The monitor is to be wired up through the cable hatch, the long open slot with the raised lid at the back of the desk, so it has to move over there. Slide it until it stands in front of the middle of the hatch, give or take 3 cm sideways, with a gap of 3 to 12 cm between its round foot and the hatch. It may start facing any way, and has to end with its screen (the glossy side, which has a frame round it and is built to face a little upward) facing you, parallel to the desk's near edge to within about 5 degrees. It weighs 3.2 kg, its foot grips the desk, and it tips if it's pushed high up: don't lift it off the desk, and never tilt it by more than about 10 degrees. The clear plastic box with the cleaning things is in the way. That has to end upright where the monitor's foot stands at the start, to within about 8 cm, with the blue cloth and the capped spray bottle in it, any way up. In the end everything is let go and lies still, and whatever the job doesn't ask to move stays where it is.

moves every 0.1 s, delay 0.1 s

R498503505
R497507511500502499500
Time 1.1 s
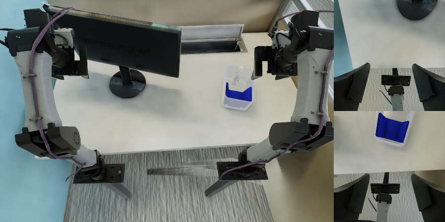C559 R596641370499588548600501500087 L419639367498586551600500504087

R494514522500504498500
R491521531499505497500
R490525538499507496484
R492526542500509496484
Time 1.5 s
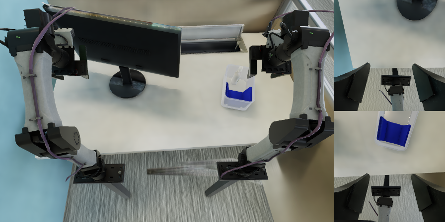C559 R593645375500588547600500500084 L419639367498586551600500504087

R493524540502510496490
R493523540502510495484
R493523540502510495484
R492523542502510495490
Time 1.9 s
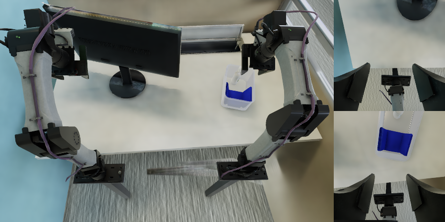C559 R590653387506589546600496495061 L419639367498586551600500504087

R496516532502509496500
R495513532503508496488
R494511535505509495488
R492512540505508495492
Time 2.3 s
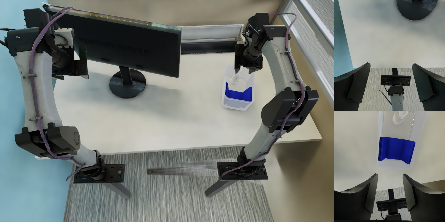C559 R587661396512589543599492489048 L419639367498586551600500504087

R493510533504507496500
R496508529504507497500
R498504525504507497500
R497502525505506497500
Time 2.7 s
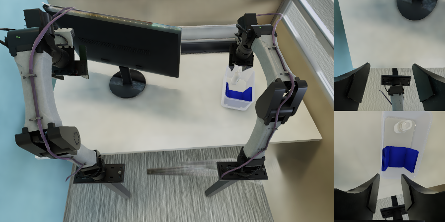C559 R585667404516589543598489486044 L419639367498586551600500504087

R496503522504505497500
R496504518503505497500
R497502516503504497500
R498501515503504497500
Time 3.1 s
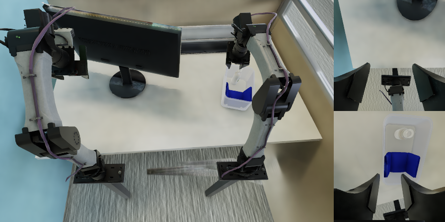C559 R584670410519588544598488482044 L419639367498586551600500504087

R498500513502504498500
R498501513502504498500
R498502512502504498500
R499501508501503498500
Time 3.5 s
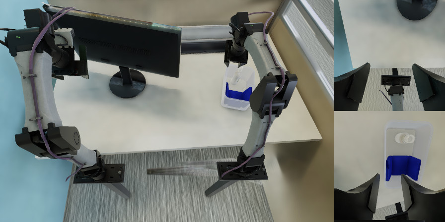C559 R583671413521587544597487480044 L419639367498586551600500504087

R499500507501503498500
R500498506502502498500
R500498504501502498500
R500498503
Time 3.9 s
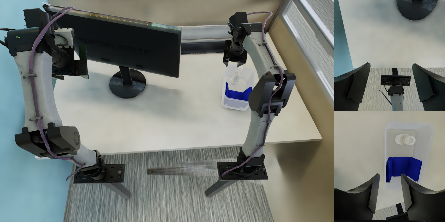C559 R583671414521587544597487479044 L419639367498586551600500504087

R500498503
R500499502
hold
hold
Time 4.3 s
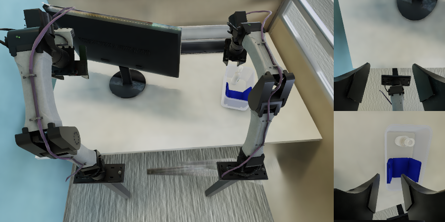C559 R583670415523586545597486478044 L419639367498586551600500504087

R500501498
R500501498
R500500498
R500500498
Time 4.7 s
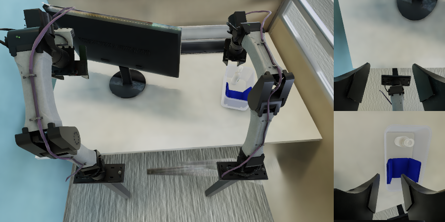C559 R583671416524586545596485477044 L419639367498586551600500504087

hold
hold
hold
hold
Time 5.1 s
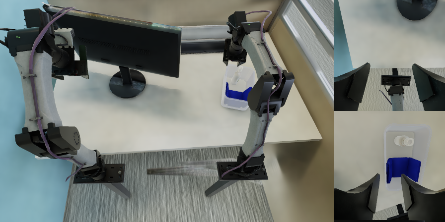C559 R583671415524586544596485477044 L419639367498586551600500504087

hold
R500507501
R500514502
R501529505
R501542508
R502546511
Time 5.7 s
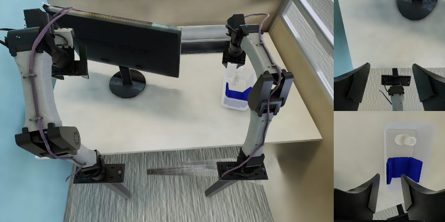C559 R583676415524588542596484478044 L419639367498586551600500504087

R502543516505500501500
R502531517506500501500
R502529515506500501500
R502530513505499501500
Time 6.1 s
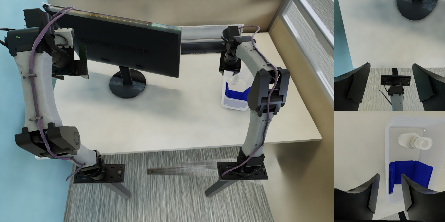C559 R583688416524588541596484478044 L419639367498586551600500504087

R504535509504499501500
R505537507503499501500
R505533507503499501500
R506528507503500501500
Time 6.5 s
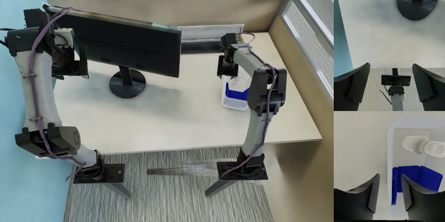C559 R583698417524587542596484478044 L419639367498586551600500504087

R506518506503500501500
R506511505
R505507504502499501460
R505507502501499500460
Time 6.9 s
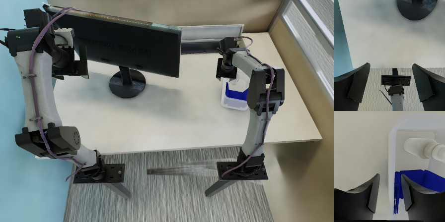C559 R583702418524587544596485477035 L419639367498586551600500504087

R505508501501499500474
R504507500500499500494
R504507499500499500494
R504506498499499500494
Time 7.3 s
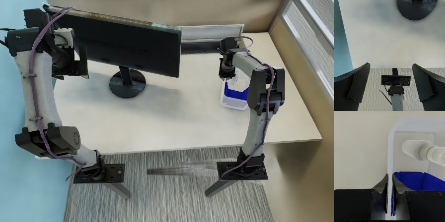C559 R583702419524586545596486477006 L419639367498586551600500504087

R504501497
R504494496
R504484495
R504473495
R504463495
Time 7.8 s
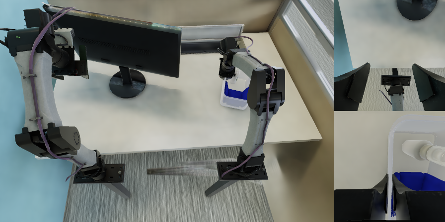C559 R583702419523586546596486477006 L419639367498586551600500504087

R503454497
R501453501
R501457500
R502468498
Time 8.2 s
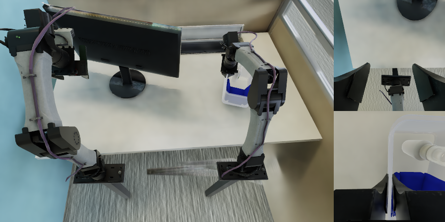C559 R584695419523587544596486477006 L419639367498586551600500504087

R502475497
R502478498
R502477500
R501477502503499499495
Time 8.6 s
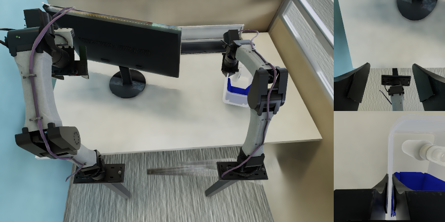C559 R584693418523588542596486478006 L419639367498586551600500504087

R501476503503499499495
R501479503504499499495
R502485501
R502491498
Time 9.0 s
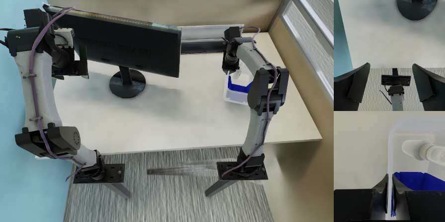C559 R584690419522587543597486478006 L419639367498586551600500504087

R502491498
R501491499
R501492499
R501494500
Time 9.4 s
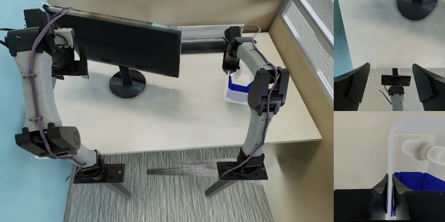C559 R584689418522587544597486479006 L419639367498586551600500504087

R501498500
hold
R501503500
R501503500
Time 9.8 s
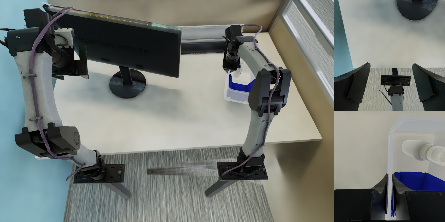C559 R584687418522586545597486478006 L419639367498586551600500504087

R501503500
R500503500
R500503500
R500503500
R500504500
R500503500
R505503496 L495500498500498500500
R511503492 L490500495500496500500
R523501484 L481500490500491500500
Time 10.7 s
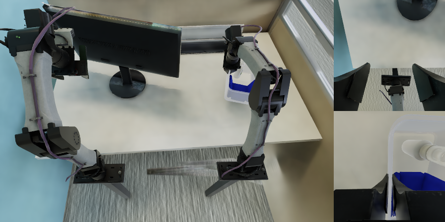C559 R584687418523586545597486478006 L419639367498586551600500504087

R531494481502499500495 L472500486500487500500
R523488489504498501495 L479500487500490500500
R521487491505496502495 L478499485500490500500
R520491490505495503495 L477498482501488500500
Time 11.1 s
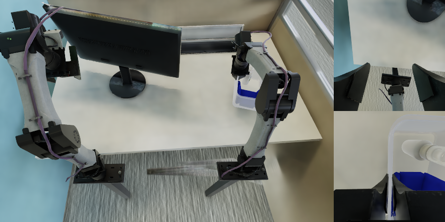C559 R595689410526587541596482476006 L412639365493586550599500515087

R524497483503494503495 L471498479501486500500
R530496480502495503495 L469498477501485500500
R531494482503495502495 L469497478501485501500
R529493483504494502495 L469498478501485500500
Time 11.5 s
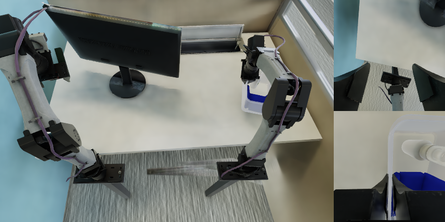C559 R605689401525588541596483477006 L401640361485587548595500530087

R528494483505493502495 L469498478501485500500
R528495483505493502495 L468498478501484500500
R528495484504493502495 L468498480501485500500
R529495486504492502495 L479498488501490500500
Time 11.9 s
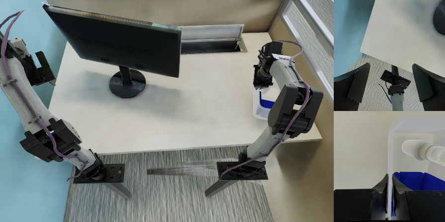C559 R617688392525588541596483477006 L390640354476587544588500547087

R529496486505492502495 L489498495501495501500
R520497492505492502495 L497497501
R512505496505492502495 L498497501
R507513502505492502495 L498497501
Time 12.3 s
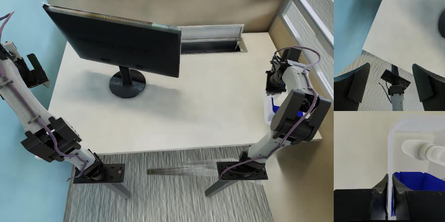C559 R627688384524588541596484478006 L387640352474587543585500552087

R502521506505493503495 L498497501
R501523508505495502495 L499497500
R499520513507496501495 L499497500
R499518516507496501495 L499497500
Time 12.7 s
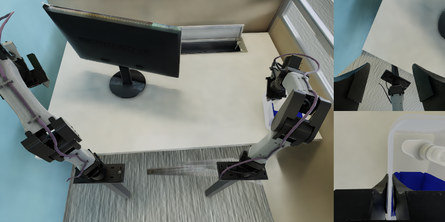C559 R629695381522589541597484482006 L387640352474586543585500552087

R499516516507497502495 L499498500
R500515517506497502495
R499512515505497502495
R499510513504497502495
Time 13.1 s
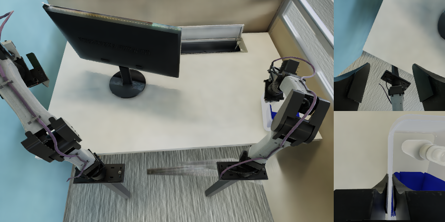C559 R629699381523587543597484482006 L386639352473586543585500552087

R498509512503497503538
R498509511502497503538
R497509510502498503529
R496511507501498504500
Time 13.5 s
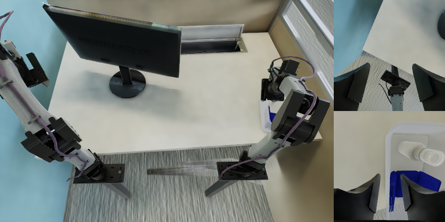C559 R630699383524586546597483482043 L386639352473586543585500553087

R495511505500498504500
R495510502499498504500
R495506500499499503500
R496496498
